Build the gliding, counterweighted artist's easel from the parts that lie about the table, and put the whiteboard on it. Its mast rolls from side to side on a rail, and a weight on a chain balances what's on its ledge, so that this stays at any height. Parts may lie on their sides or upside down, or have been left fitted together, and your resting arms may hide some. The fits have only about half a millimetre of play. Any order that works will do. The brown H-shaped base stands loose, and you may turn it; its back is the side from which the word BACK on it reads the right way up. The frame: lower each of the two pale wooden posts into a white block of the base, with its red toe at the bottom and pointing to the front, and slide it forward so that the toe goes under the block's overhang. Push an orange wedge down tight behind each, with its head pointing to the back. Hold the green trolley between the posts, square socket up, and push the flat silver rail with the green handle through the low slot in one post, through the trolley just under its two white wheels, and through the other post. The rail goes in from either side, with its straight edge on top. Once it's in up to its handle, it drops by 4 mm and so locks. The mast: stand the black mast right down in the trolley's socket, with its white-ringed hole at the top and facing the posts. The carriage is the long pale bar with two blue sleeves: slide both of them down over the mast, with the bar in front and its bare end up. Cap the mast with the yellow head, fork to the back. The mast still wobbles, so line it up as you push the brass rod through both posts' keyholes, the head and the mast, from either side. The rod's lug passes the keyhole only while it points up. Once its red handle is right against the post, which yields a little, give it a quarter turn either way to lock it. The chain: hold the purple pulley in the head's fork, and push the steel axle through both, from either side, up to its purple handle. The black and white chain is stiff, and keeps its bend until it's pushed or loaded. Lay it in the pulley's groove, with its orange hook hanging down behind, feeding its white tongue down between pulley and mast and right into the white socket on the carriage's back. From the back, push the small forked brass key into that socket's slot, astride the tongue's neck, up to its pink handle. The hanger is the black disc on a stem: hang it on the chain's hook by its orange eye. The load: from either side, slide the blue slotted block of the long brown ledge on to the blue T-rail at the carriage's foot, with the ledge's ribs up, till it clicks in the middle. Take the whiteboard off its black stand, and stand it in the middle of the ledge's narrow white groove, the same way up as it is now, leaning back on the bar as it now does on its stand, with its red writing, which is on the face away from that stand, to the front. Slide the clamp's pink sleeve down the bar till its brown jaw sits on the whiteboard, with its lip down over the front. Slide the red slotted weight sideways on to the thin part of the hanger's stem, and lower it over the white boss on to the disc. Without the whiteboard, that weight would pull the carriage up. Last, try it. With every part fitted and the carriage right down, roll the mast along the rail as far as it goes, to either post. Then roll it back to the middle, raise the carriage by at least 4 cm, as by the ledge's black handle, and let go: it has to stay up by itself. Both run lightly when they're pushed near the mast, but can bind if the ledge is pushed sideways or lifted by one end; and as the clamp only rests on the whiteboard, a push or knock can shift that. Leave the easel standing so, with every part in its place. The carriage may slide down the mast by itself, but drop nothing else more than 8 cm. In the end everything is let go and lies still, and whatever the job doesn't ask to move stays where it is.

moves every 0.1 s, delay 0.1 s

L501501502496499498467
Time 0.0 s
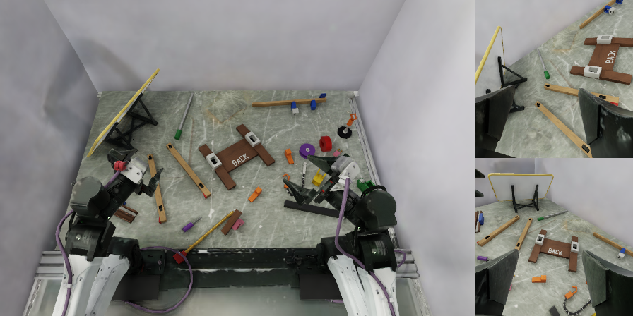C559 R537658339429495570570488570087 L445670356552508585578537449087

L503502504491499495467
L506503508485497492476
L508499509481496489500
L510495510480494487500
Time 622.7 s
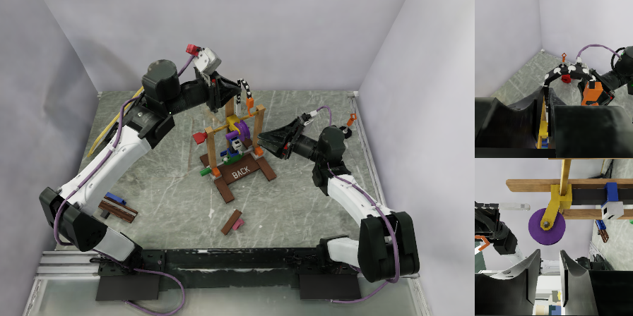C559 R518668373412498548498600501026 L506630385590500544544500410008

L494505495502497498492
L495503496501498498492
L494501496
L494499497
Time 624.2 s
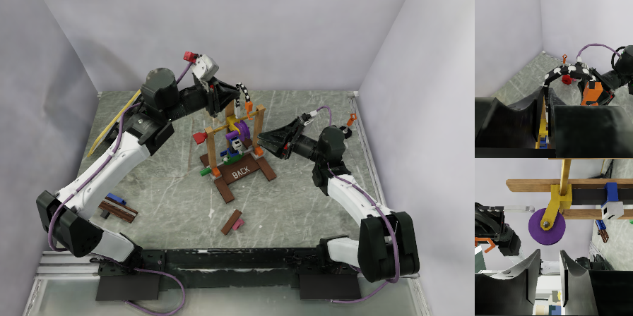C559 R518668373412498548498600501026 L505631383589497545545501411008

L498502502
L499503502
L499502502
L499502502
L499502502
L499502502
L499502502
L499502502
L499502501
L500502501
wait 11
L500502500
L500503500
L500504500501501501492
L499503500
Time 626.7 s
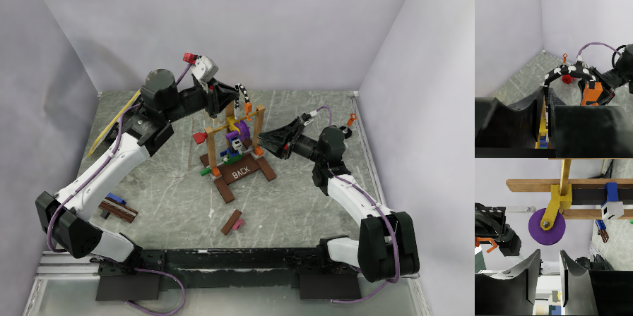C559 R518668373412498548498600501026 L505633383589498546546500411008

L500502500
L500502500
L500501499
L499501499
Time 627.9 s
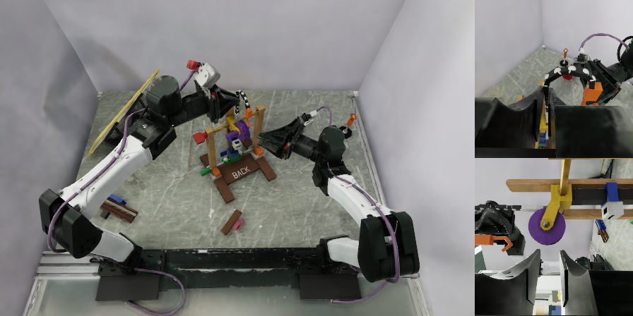C559 R518668373412498548498600501026 L506639384589500546546499411008

L498491497503501499492
L498491497503501499492
L498491497503501499492
L498491497503501499492
L499492497503501499492
L499493497
L500496498
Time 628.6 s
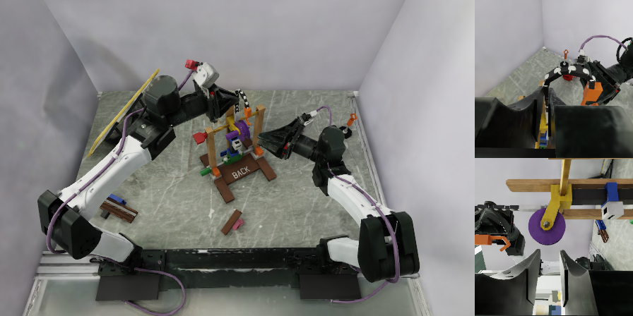C559 R518668373412498548498600501026 L505637384589498546546500411008

L501498499
L501499499
hold
L501502499
L501504499
L501506499
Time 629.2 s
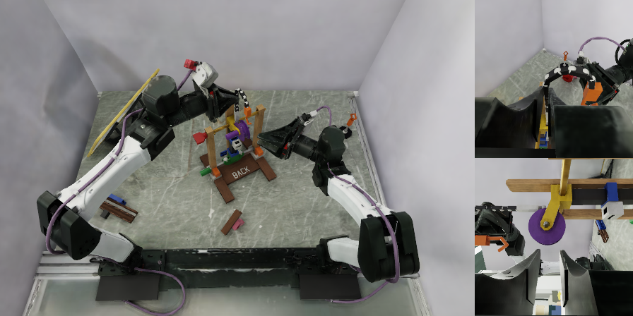C559 R518668373412498548498600501026 L505636384589497546546501411008

L501508499
L501509499
L501508499
L501507498
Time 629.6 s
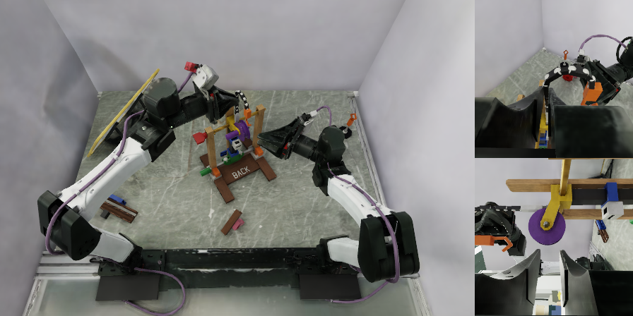C559 R518668373412498548498600501026 L505639384589498546546500411008

L501507498
L501507498
L501507498
L501505499
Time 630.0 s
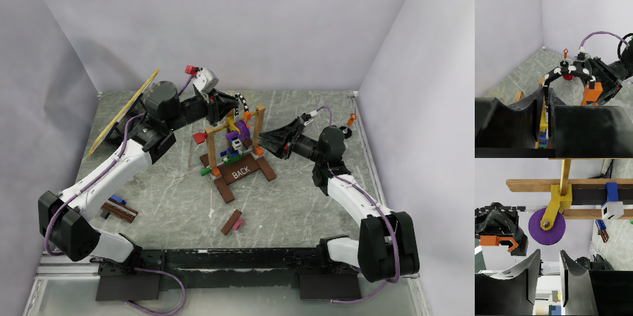C559 R518668373412498548498600501026 L505641383589498546546501411008

L501503499
L501501499
L501501499
L501502499
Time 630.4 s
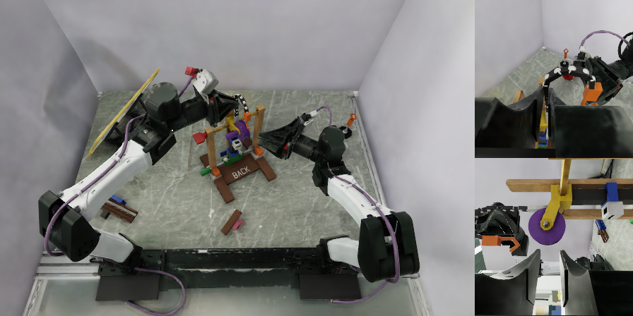C559 R518668373412498548498600501026 L505641383589497546546501411008

L501502499
L501502499
L501502499
L501502499
L501502499
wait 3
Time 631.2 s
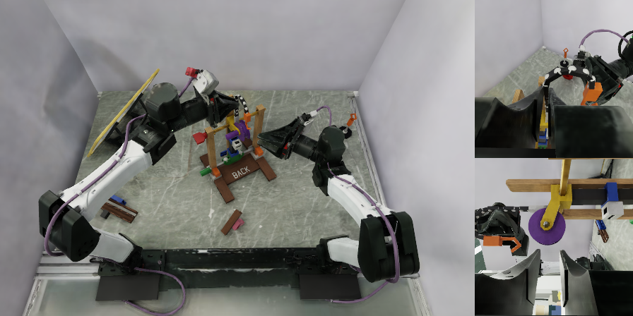C559 R518668373412498548498600501026 L505642383589498545545501411008

hold
hold
R497510501500502500474 L500503500
R495520503500504500474 L500505500
R493533506500506500484 L500508500
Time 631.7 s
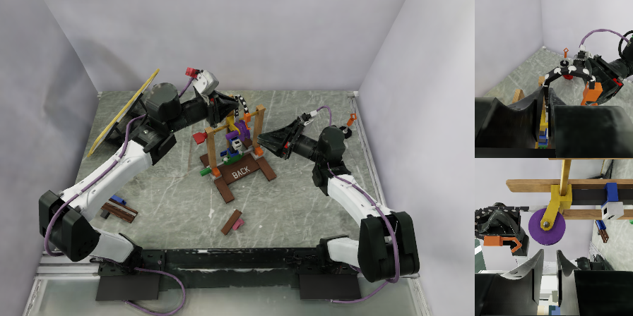C559 R518669374412497548498600502000 L505642383589498545545501411008

R491542507499507500500 L500507500
R491543509501508500500 L500506500
R492538509504509501500 L500505499
R492534510506510501500 L500505499
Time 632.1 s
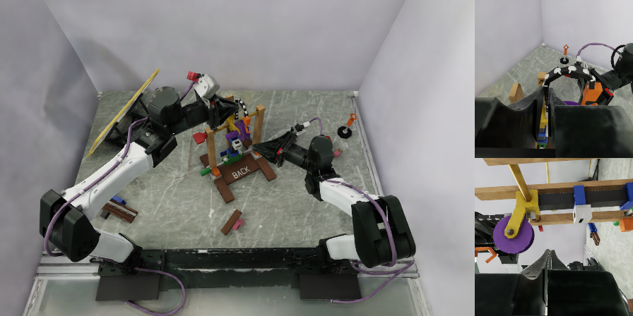C559 R514685375415502552499600495000 L505646383589499545545501411008

R492531511507510501500 L500505500
R495516508508508501500
R495511508508507502500 L500501500
R495507508509507502500 L501501500
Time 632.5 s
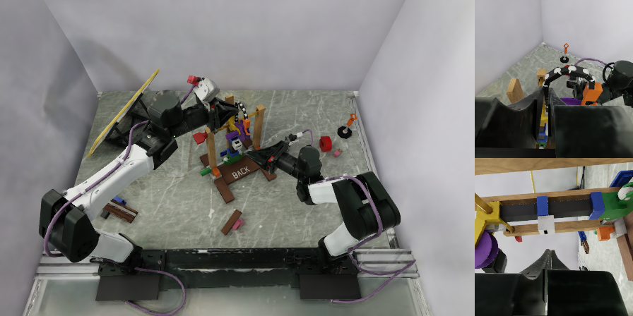C559 R512695378418502558500600496000 L505648383589498545545501411008

R494511507507506501500 L501503500
R494513505505505501500 L501503500
R496508504505505501500 L501503499
R498503503505504501500 L501502499
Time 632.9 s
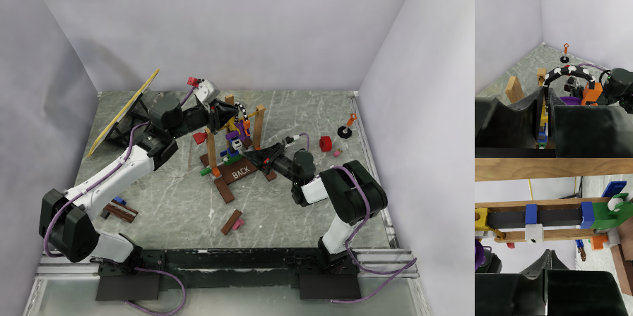C559 R509701380421501561499600498000 L505649383589498545545501411008

R499500501505503501500 L501503499
R501496500504502501500 L501502499
R501496499504502501500 L502503499
R500498498503501500500 L502503498
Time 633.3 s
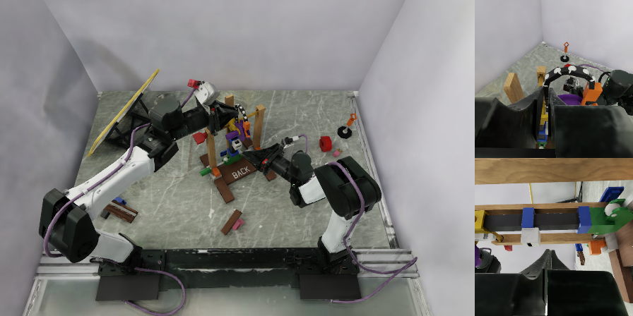C559 R509701381422499562499600500000 L505651383589498545545501411008

R500498498 L502503498
R500499497 L502504498
R500499497 L502503498
R500499497 L502502498
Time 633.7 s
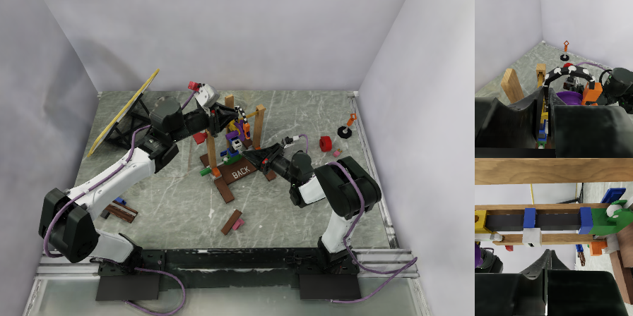C559 R509701381422499563498600500000 L505652383589498545545501411008

R500500497 L502502499
R500500497 L502503499
R500499497 L502502499
R500499497 L502502499
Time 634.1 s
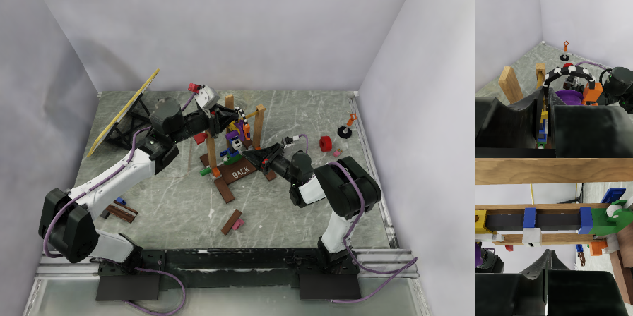C559 R509701381422499563498600500000 L505653383589498545545501411008

R500500497 L502501499
R500500497 L502500499
R500499497 L502500499
R500500497 L502500499
R500499497 L502500499
R500500497 L502500499
R500499497
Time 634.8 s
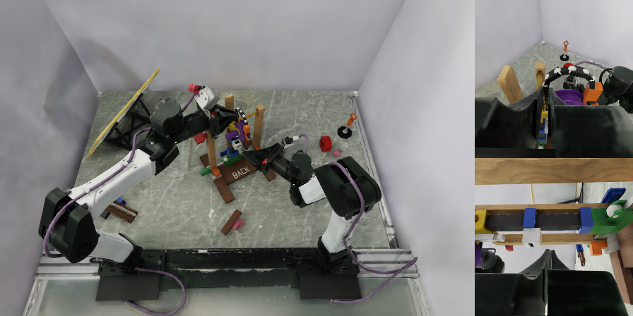C559 R509701381422499563498600500000 L505653382589498545545501411008

R500500497
R500500497
R500500497
R500500497
R500499497
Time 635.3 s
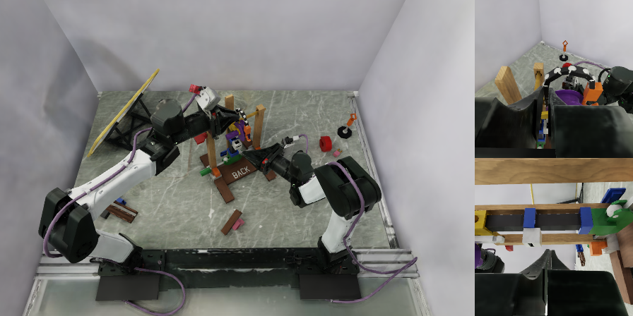C559 R509701381422498563498600500000 L505653382589498545545501411008

R500500497
R501501498
hold
hold
